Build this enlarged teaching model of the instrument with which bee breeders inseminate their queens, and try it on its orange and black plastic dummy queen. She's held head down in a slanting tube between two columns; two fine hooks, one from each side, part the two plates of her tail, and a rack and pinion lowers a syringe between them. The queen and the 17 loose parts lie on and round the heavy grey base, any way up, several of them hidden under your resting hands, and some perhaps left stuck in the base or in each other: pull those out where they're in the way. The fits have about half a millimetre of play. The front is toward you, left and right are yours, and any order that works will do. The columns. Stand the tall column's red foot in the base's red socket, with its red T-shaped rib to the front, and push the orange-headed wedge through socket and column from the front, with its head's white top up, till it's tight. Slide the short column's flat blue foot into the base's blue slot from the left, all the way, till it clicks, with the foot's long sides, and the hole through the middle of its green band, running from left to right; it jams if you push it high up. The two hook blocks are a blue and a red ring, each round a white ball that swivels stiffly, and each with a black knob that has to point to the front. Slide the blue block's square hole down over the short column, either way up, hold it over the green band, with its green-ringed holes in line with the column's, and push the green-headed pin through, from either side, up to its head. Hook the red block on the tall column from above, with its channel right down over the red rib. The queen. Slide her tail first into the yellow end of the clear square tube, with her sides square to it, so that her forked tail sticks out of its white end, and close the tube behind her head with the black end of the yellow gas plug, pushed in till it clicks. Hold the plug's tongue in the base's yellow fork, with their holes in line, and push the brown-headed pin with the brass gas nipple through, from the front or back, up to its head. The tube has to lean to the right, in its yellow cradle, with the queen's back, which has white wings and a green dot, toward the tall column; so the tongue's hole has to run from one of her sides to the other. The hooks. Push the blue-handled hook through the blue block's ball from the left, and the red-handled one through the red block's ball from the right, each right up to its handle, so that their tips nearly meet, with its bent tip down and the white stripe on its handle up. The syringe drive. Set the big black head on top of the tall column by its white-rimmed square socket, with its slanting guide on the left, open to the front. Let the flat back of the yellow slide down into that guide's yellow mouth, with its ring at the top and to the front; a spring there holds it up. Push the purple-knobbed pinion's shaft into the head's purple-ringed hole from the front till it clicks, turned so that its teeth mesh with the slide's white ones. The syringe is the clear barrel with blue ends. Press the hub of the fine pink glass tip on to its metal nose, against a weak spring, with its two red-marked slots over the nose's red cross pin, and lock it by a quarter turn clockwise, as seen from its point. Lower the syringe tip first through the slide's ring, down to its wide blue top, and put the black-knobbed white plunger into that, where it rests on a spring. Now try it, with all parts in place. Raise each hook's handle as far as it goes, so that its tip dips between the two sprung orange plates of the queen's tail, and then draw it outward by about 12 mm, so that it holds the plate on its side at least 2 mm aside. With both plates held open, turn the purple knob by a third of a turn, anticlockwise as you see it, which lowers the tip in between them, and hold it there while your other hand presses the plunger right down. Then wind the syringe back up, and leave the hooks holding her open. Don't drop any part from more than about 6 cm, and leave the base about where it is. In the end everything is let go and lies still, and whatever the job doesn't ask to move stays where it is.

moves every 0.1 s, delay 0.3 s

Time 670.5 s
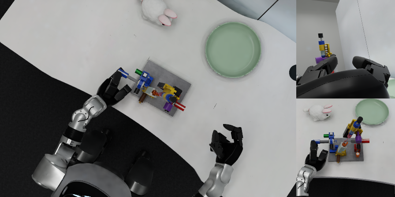C586 R559809246455459579581518556029e531813174 L481818291551436557527575560015e435822222

R500500500500500500505
R500500500500500500505
R500500500500500500505
R500500500500500500505
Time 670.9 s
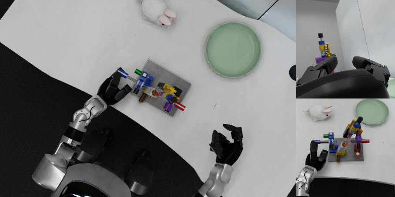C586 R559809246455459579581518556029e531813174 L481818291550433555528573563015e435822222

R500500500500500500505 L501499500
R500500500500500500505 L501498500
R500500500500500500505 L501500500
R500500500500500500505 L502502499
R500500500500500500505 L503500499
R500500500500500500505 L503498498
R500500500500500500505 L503499498
R500500500500500500505 L503499498
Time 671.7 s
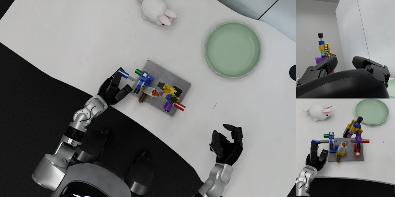C586 R559809246455459579581518556029e531813174 L482818291550433555528572563015e435822222

R500500500500500500505 L503500498
R500500500500500500505 L502500498
R500500500500500500505 L502500498
R500500500500500500505 L502500499
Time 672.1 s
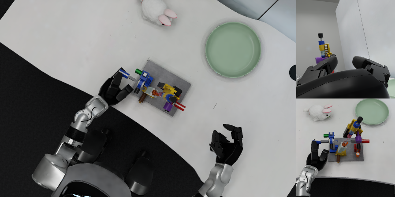C586 R559809246455459579581518556029e531813174 L482818290550433555528573563015e436822222

R500500500500500500505
R500500500500500500505
R500500500500500500505 L501500498498499500490
R500500500500500500505 L501500498496498501490
R500500500500500500505 L502500497501498499490
R500500500500500500505 L505500496507499496490
R500500500500500500505e500500500 L505500497507500496490e500500501
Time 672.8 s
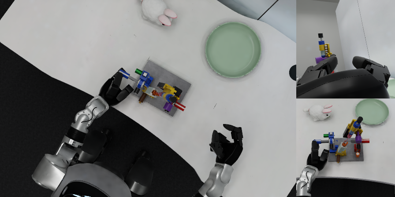C586 R559809246455459579581518556029e531813174 L482818290549434557527574562015e436822222

R500500500500500500505 L505500498501500500490
R500500500500500500505e500500500 L503499499e497500501
R500500500500500500505 L502500499496499502490
R500500500500500500505 L502500498497500501490
